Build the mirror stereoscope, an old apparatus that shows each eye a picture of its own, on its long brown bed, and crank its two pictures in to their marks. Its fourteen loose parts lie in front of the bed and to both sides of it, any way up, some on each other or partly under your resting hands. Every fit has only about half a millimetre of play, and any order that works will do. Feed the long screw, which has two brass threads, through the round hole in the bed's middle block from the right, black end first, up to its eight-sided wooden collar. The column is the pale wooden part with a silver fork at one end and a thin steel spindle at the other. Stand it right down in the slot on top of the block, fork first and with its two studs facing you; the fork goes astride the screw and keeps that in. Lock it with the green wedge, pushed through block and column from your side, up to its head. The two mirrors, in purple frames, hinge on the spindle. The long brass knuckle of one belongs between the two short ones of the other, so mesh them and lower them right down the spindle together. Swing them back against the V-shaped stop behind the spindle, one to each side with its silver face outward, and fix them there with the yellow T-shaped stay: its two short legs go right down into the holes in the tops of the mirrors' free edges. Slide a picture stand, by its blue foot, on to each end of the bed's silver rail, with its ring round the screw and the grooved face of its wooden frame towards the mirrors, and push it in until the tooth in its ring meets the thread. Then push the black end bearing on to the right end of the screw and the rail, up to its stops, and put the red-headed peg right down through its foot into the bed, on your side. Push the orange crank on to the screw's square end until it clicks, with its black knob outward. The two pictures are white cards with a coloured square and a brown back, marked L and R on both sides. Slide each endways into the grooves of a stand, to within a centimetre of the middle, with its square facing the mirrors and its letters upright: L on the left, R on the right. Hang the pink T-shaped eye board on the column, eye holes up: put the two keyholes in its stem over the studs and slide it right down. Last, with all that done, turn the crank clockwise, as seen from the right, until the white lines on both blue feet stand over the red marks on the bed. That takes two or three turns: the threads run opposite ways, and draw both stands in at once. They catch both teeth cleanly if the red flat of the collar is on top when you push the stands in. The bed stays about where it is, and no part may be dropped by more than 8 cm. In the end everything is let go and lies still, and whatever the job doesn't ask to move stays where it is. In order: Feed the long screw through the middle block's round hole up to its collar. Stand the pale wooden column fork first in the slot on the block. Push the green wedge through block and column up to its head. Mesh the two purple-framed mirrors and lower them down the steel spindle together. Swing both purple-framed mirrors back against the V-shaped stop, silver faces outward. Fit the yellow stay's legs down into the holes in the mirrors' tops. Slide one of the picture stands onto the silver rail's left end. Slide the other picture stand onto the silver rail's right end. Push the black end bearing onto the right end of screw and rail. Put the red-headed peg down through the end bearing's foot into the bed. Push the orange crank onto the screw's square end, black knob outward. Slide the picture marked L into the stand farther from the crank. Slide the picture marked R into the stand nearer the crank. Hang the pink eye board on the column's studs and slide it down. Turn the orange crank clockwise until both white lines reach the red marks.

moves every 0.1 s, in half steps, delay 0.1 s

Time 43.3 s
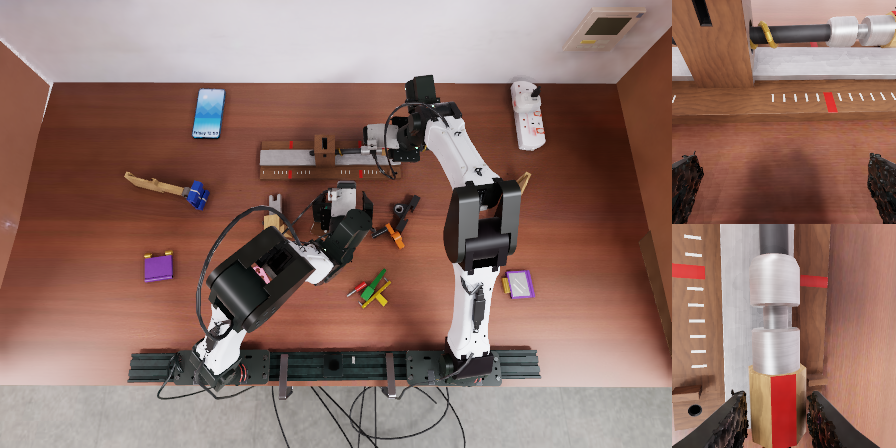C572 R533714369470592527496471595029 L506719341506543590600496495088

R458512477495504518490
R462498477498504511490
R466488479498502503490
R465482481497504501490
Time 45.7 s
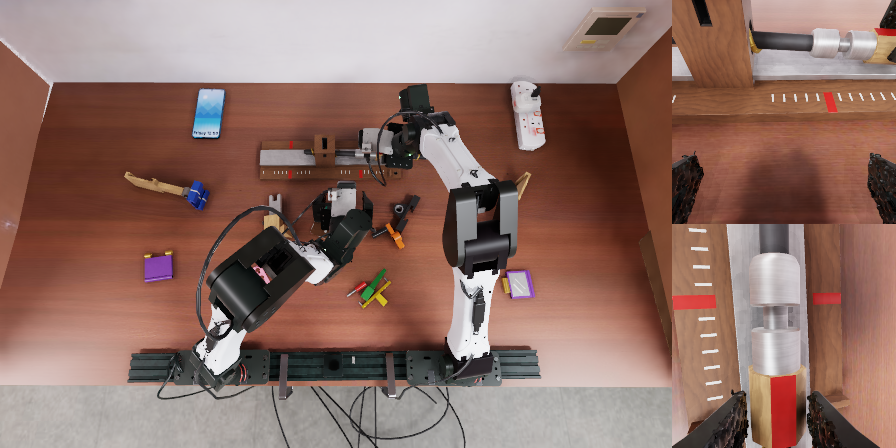C572 R530716367469591527503472596029 L506719341506543590600496495088

R474478499501494496490
R476482508506490499490
R479488513505488503490
R481492514504486505490
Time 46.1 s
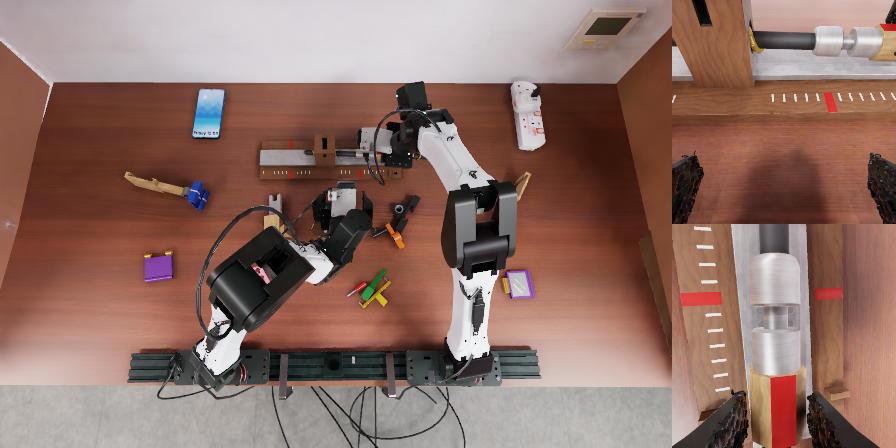C572 R531715366473593526503474596029 L506719341506543590600496495088

R482494517504484505490
R481502514503488509490
R483508511501492513490
R481508507501494513490
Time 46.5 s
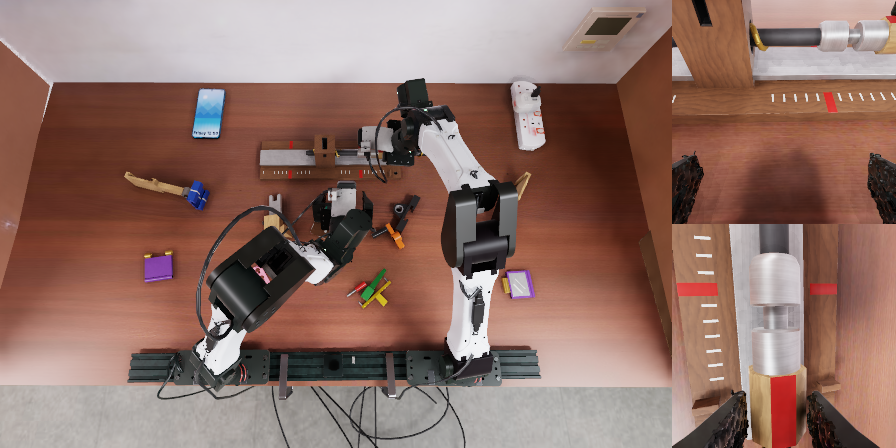C572 R532713367474593527501473596029 L506719341506543590600496495088

R477508506500494514490
R472508503498492513490
R472508503498494513490
R471508504500494514490
R471508504498494513490
R473508504499494512490
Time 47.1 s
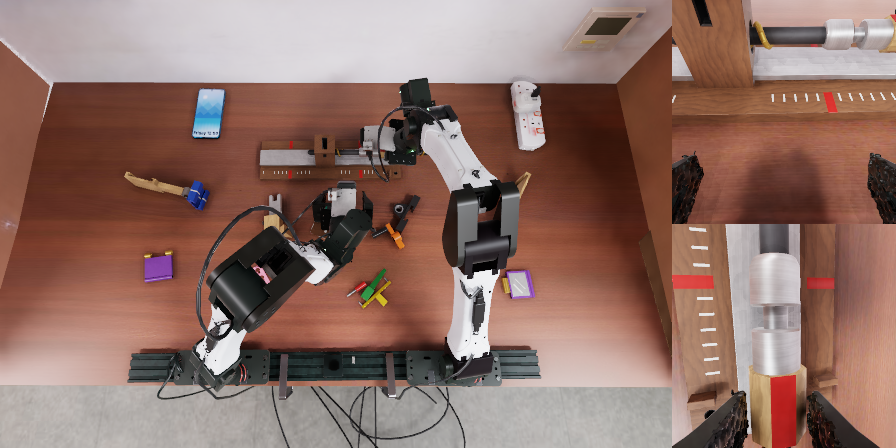C572 R532713367474593527500472596029 L506719341506543590600496495088

R477506502501496510490
R483498503500496507490
R490496501
R490496501
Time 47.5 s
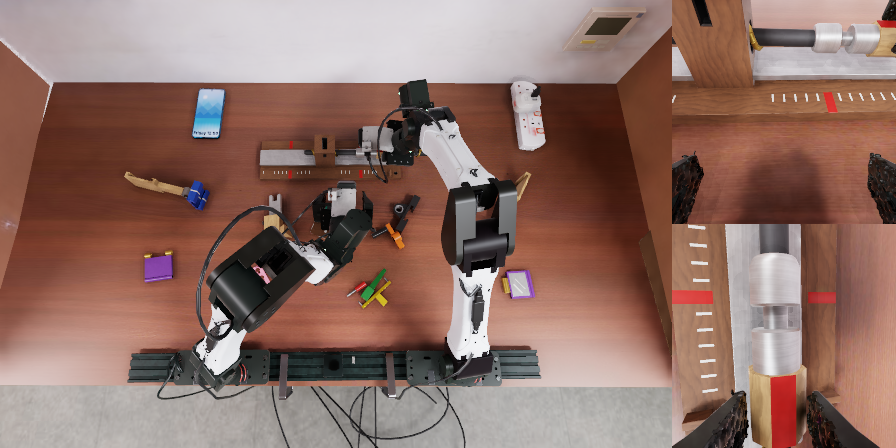C572 R530715368469591526500473596029 L506719341506543590600496495088

R494494501
R497494501
R497494501
R497494501
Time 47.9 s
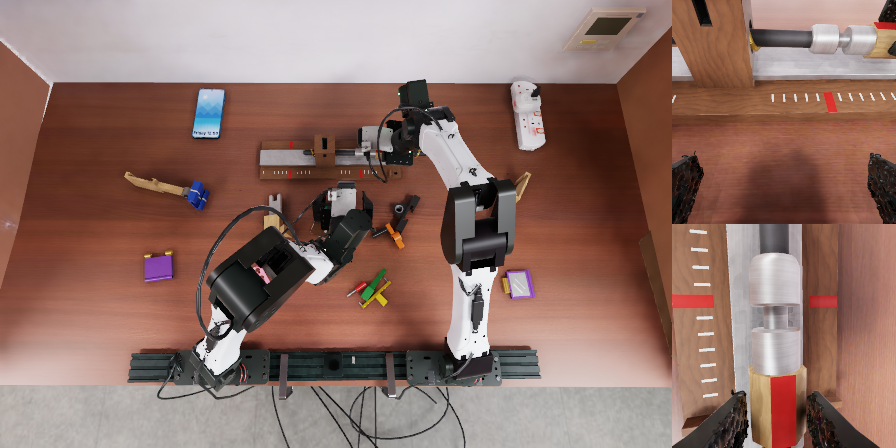C572 R530715368469591526500473596029 L506719341506543590600496495088

R499494502
R499494502
R499496502
R499496502
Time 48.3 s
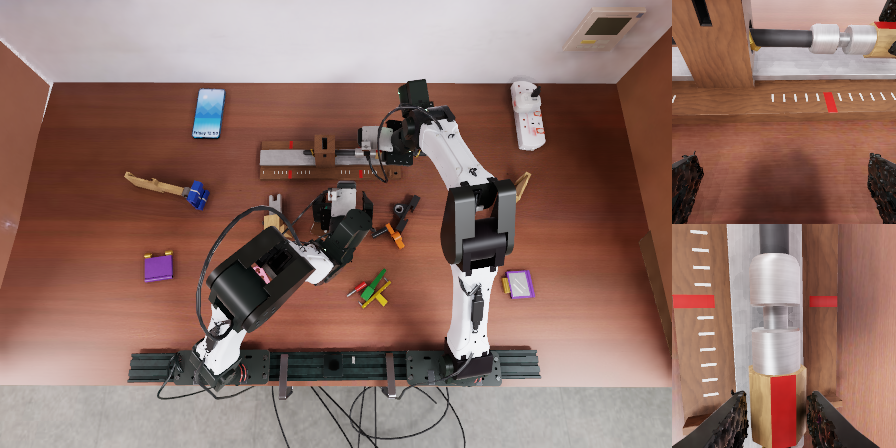C572 R530715368469591525500473596029 L506719341506543590600496495088

R499496502
R499496502
R499496502
R499496502
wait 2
R494498501501500498490
R487498501502498497490
R484498502
R478500500502496494490
R476502501502496494490
R478504500501498496490
R479510498
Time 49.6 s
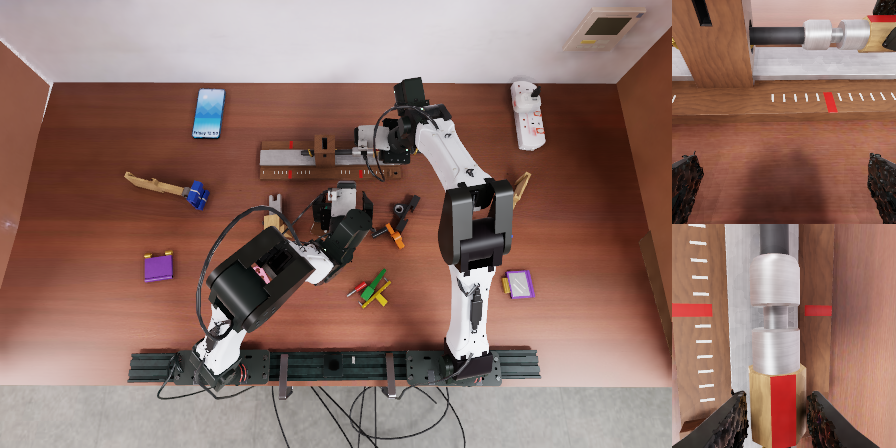C572 R528714368470592526497472596029 L506719341506543590600496495088

R483516496498500496490
R482522495
R482524495495502497490
R481524492495502497490
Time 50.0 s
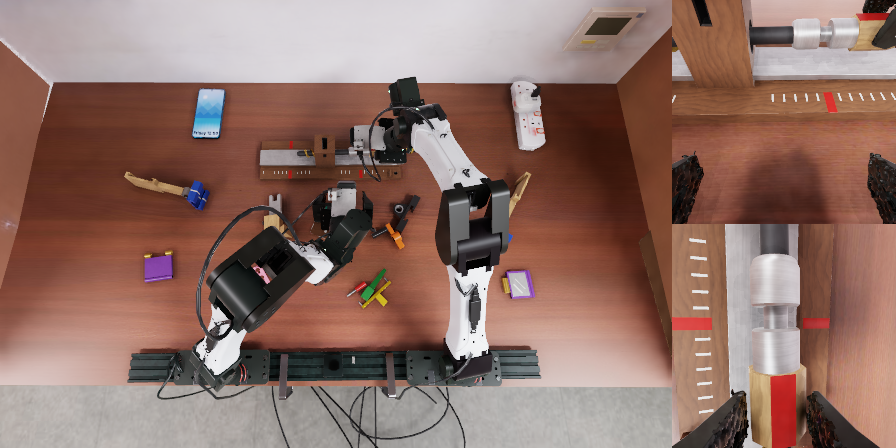C572 R525714368470592527496471596029 L506719341506543590600496495088

R481524492495502497490
R486524493493502496490
R483524493496502495490
R484524492496502495490
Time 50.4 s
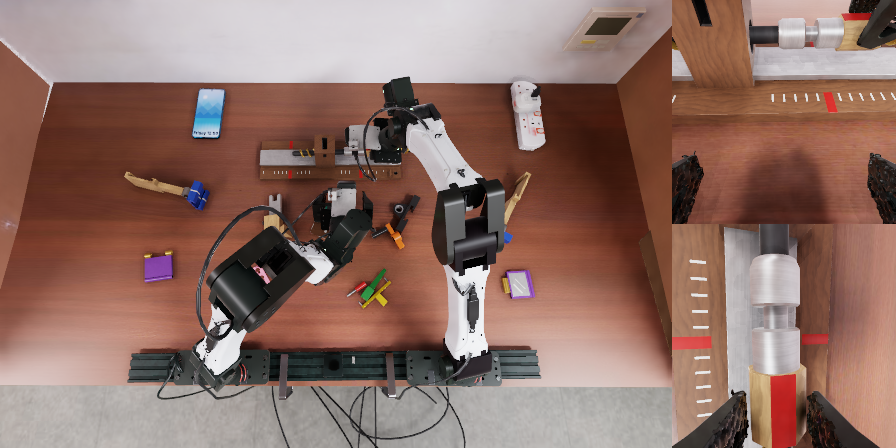C572 R522714368469591526496471596029 L506719341506543590600496495088

R487524491494504494490
R484524492494502494490
R481524492496502495490
R487524491494502494490
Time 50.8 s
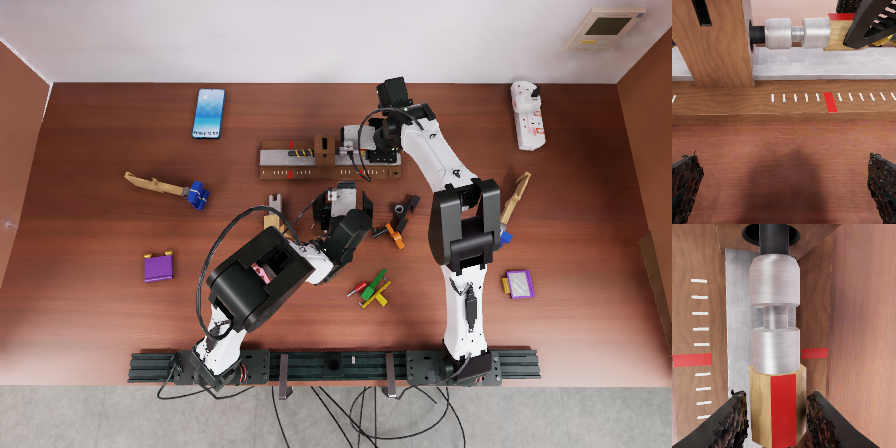C572 R520714368469591526496471596029 L506719341506543590600496495088

R487522491494504494490
R484522492496502495490
R487524491494504494490
R488526492494504494490
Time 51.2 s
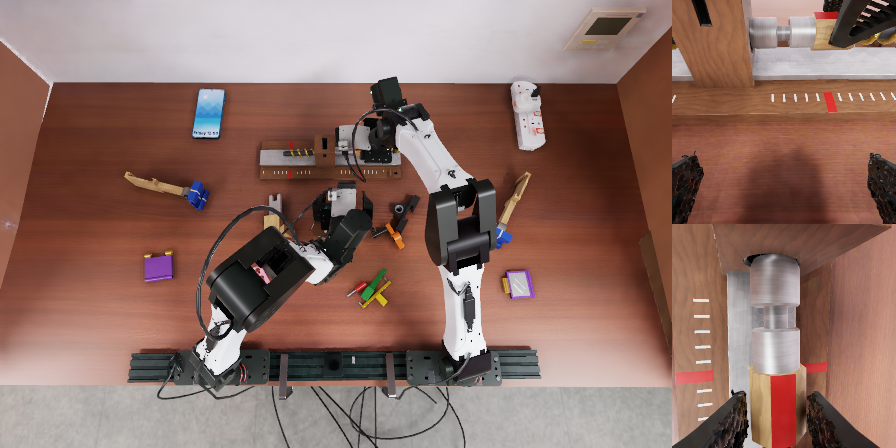C572 R517714368469591526496471596029 L506719341506543590600496495088

R484524492496504495490
R484522492496502495490
R483520493496502495490
R478520493497502493490
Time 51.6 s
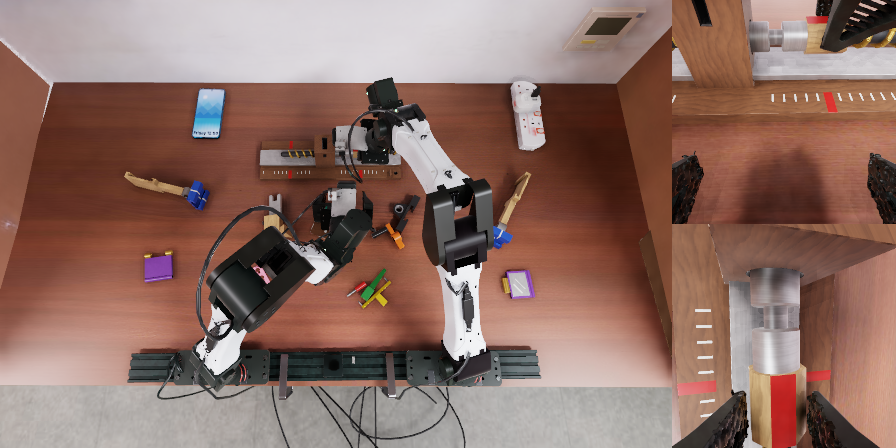C572 R515714368469592526496472596029 L506719341506543590600496495088

R481520492497502493490
R486520493496504495490
R484520492496502495490
R483520493496502495490
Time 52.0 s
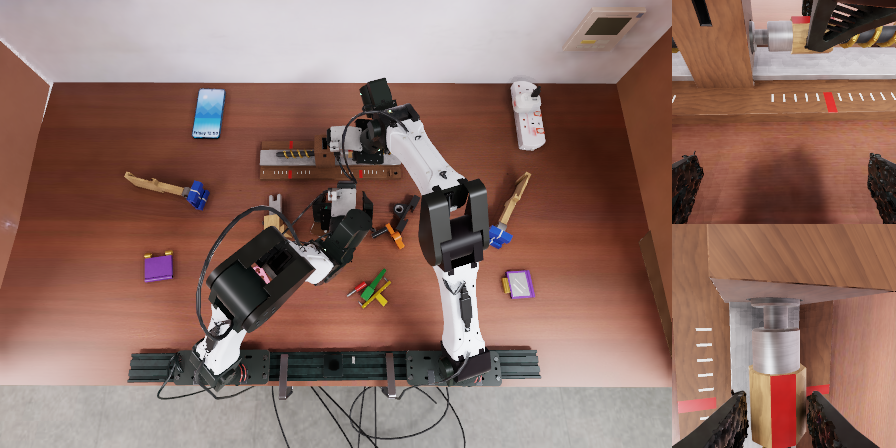C572 R512714368469591526496472596029 L506719341506543590600496495088

R483518493496502495490
R481518492496502495490
R481520492497504493490
R481518492497504493490
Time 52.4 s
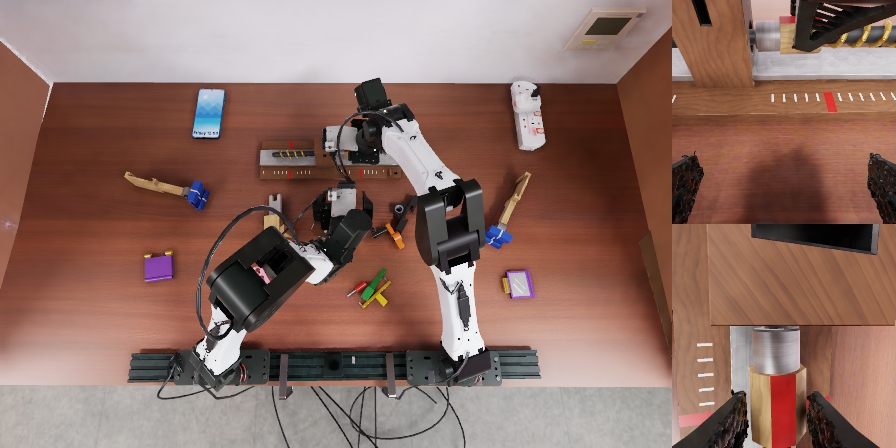C572 R510714368469592526496472596029 L506719341506543590600496495088

R481518492497504493490
R483520493496502495490
R478520493
R471520493
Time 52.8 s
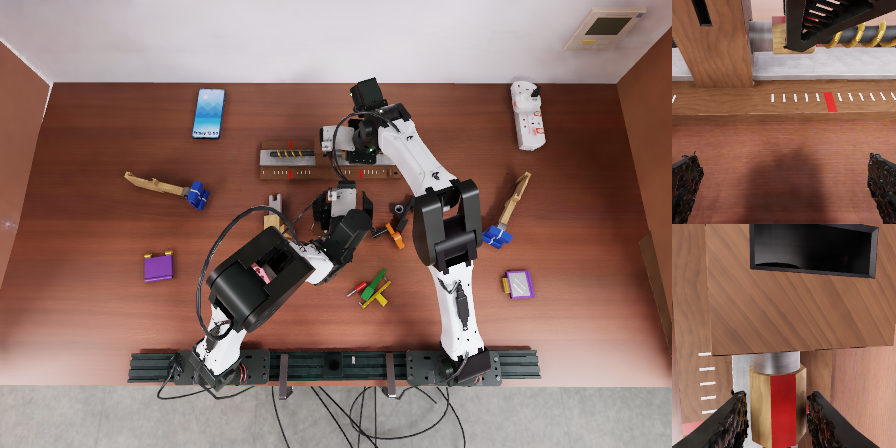C572 R509714368470592525497473596029 L506719341506543590600496495088

R470520492
R464520493
R460520492
R455520492
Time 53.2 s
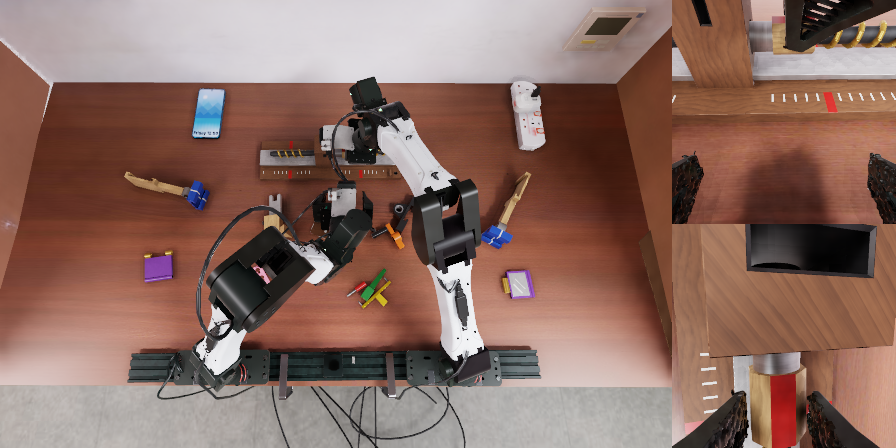C572 R509714368471592524498474597029 L506719341506543590600496495088

R500500500500500500490
hold
R496502499
R496502499
R496500499
R498500499
R500500500
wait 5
R495502497501502503490
R491502492504504505490
R490500493503500499490
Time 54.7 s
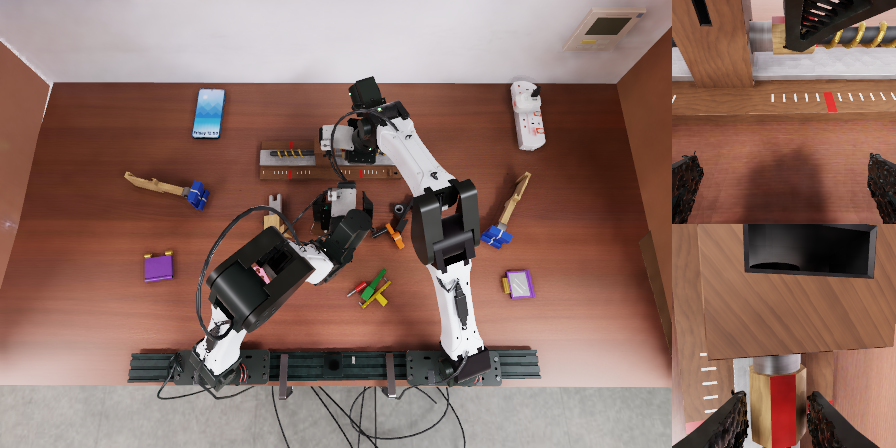C572 R509714368471592524498474597029 L506719341506543590600496495088

R487496491503496492490
R488496497503492495490
R486496500503486502490
R485498497502490508490
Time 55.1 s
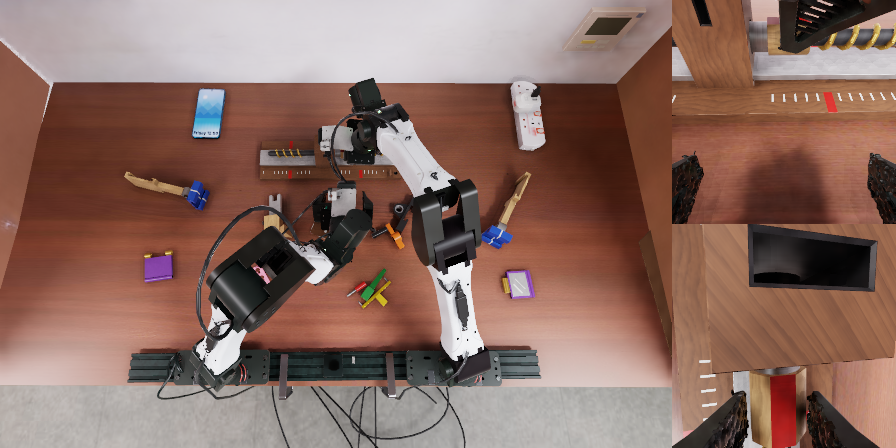C572 R508714368469592525498473596029 L506719341506543590600496495088

R482502495500496514490
R478500490499502512490
R474500485500508507490
R474500485501510503490
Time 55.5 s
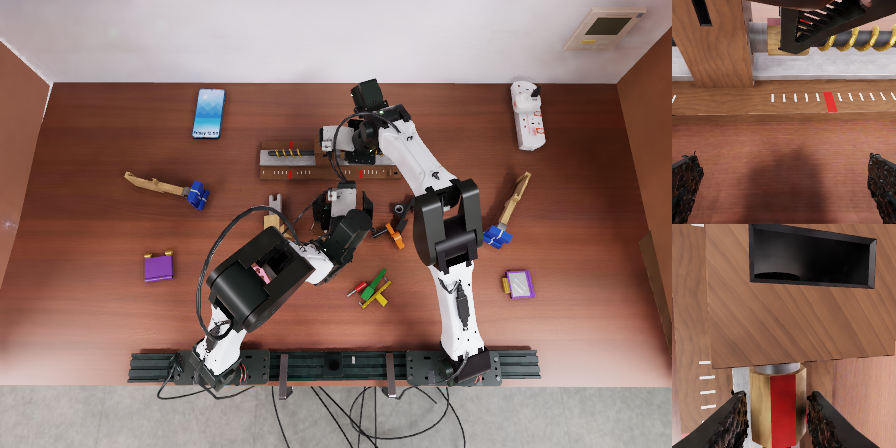C572 R508715368467591525498472596029 L506719341506543590600496495088

R474496485499506494490
R473494487499504487490
R473492494501496488490
R477494499500488493490
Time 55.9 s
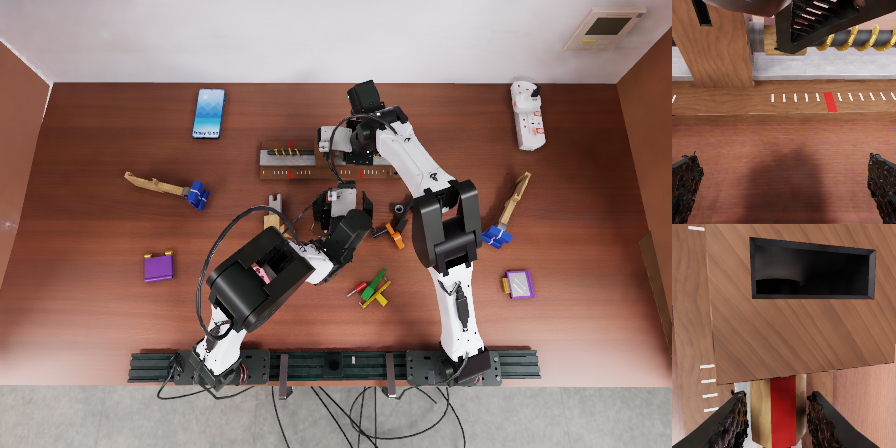C572 R507714367470592526500472596029 L506719341506543590600496495088

R474496499501486503490
R473498501502484511490
R467500495502492516490
R465502488501500517490
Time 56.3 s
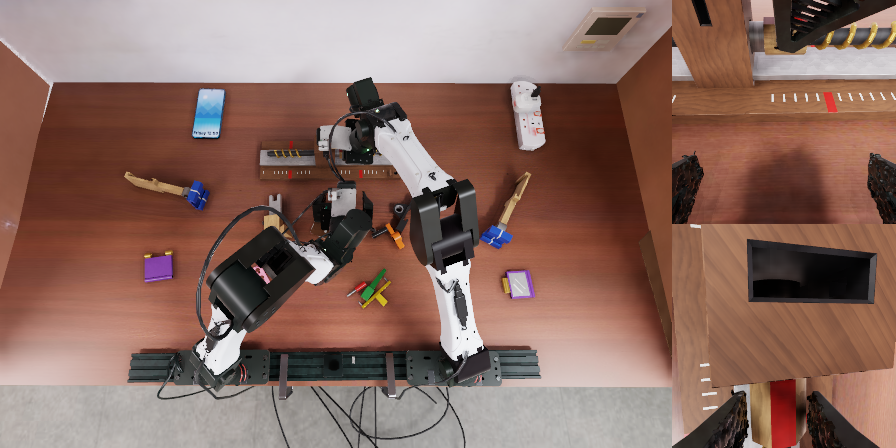C572 R507714368469592525498473596029 L506719341506543590600496495088

R466502487500502514490
R500500500500500500490
hold
R496498502
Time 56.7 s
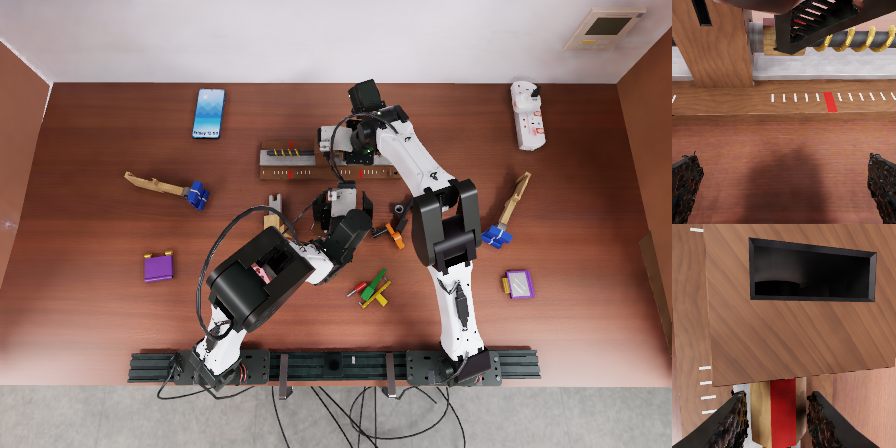C572 R507715368468591526498472596029 L506719341506543590600496495088

R496498502
R497498501
R500500500
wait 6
R500500500500500500528
R501502498500500500528
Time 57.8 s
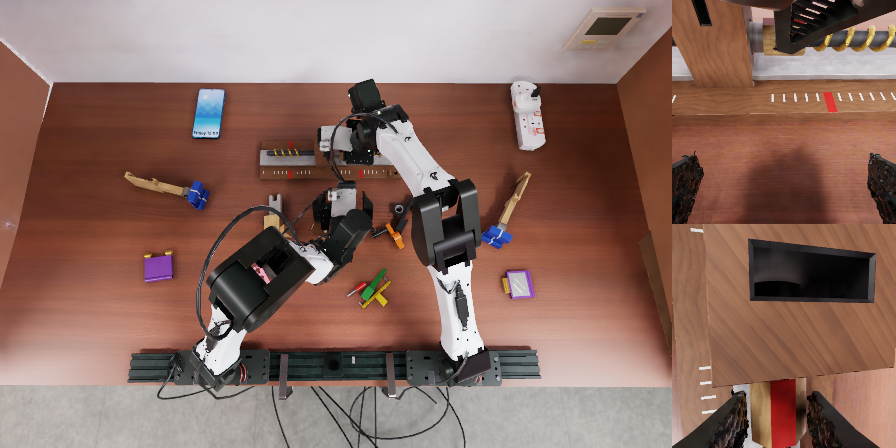C572 R506714368467591525498473596031 L506719341506543590600496495088

R503502499500500500522
R512508496498504492500
R516508498498504492500
R516508498498504492500
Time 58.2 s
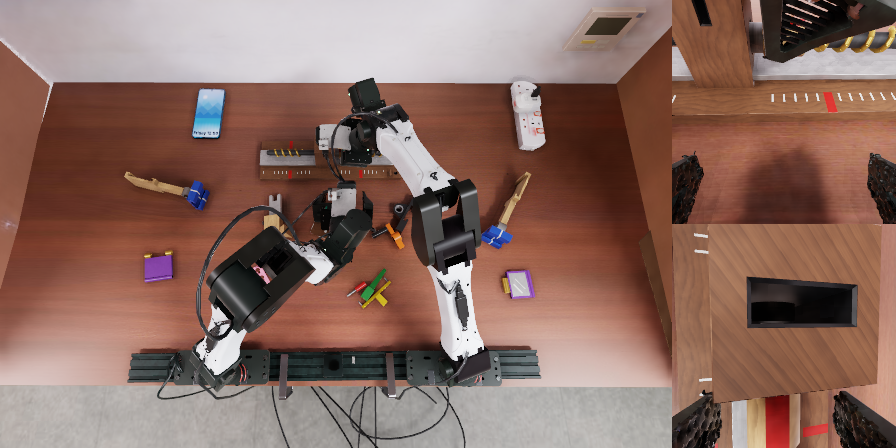C572 R505713368464590525498472596055 L506719341506543590600496495088

R527492492498504492500
R539474488498504492500
R537452481
R537432481501502498500
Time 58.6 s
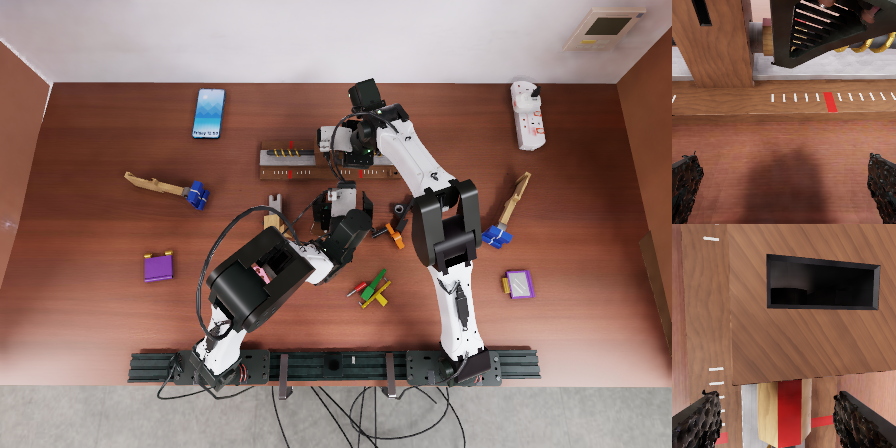C572 R507713366467591523497474597055 L506719341506543590600496495088

R533432483
R528442487503502499500
R520466492
R513482494
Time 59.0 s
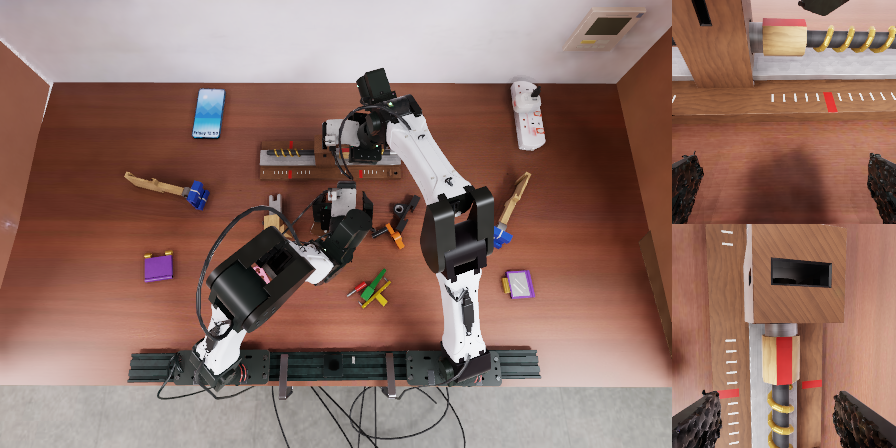C572 R510703364467591525498473596055 L506719341506543590600496495088

R512490496
R512492496
R512492496
R514492497
R512494496
R509498497
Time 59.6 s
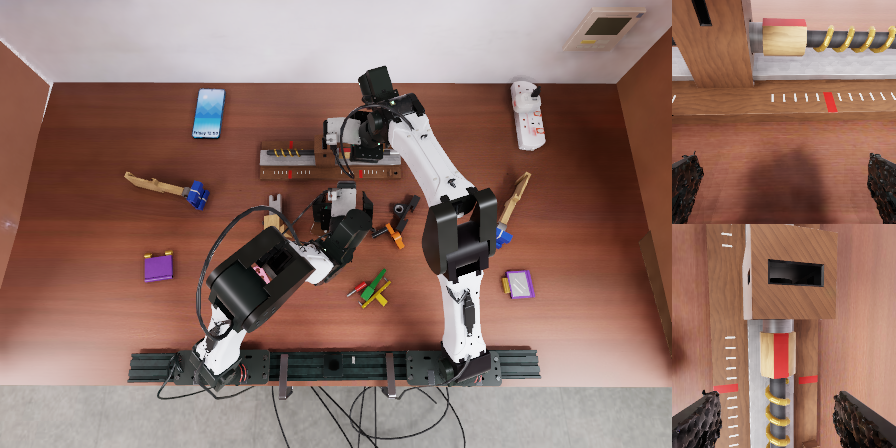C572 R511701364467591526498472596055 L506719341506543590600496495088

R505506496
R501508496
R501508496
R501506498
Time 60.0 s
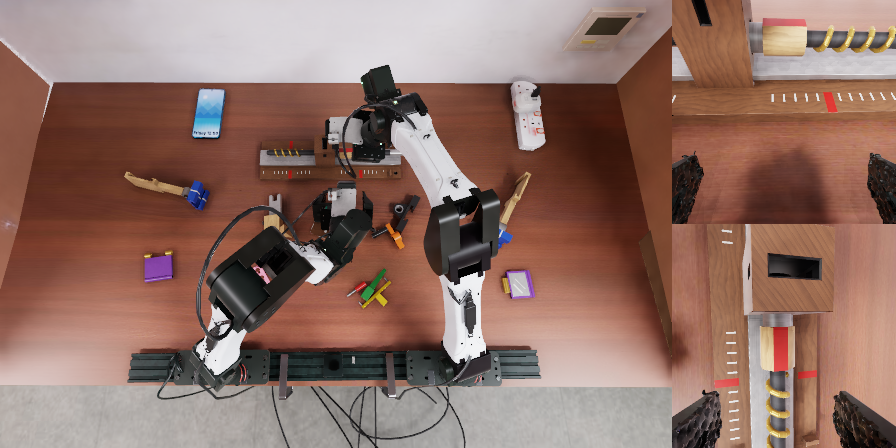C572 R511701364467591526498472596055 L506719341506543590600496495088

hold
hold
hold
R519522503493500503460
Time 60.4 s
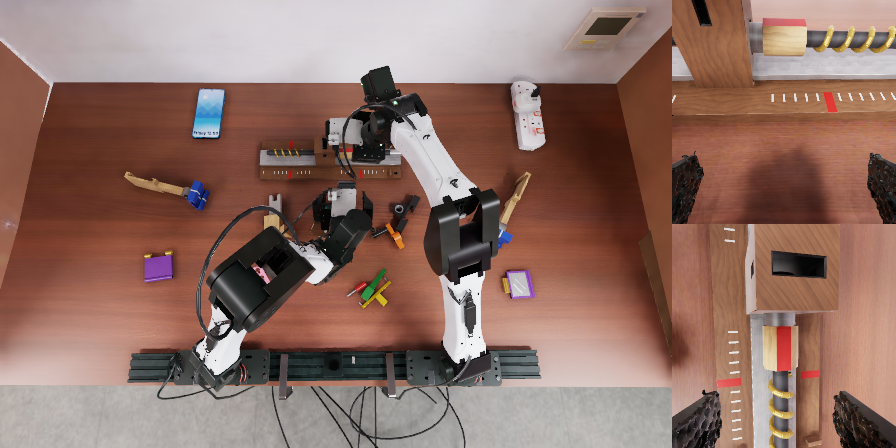C572 R512701363467591525498473596055 L506719341506543590600496495088

R542542506486500507460
R547552505483500511467
R557556509481500518485
R557562505477498523500
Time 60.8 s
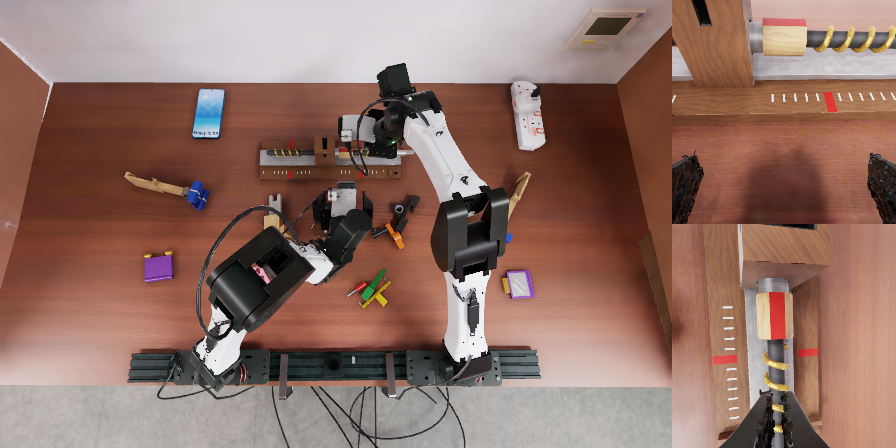C572 R519701365466591524501475597002 L506719341506543590600496495088

R559564501477496528500
R563546506484496530500
R561524510491496535500
R558512510494498537500
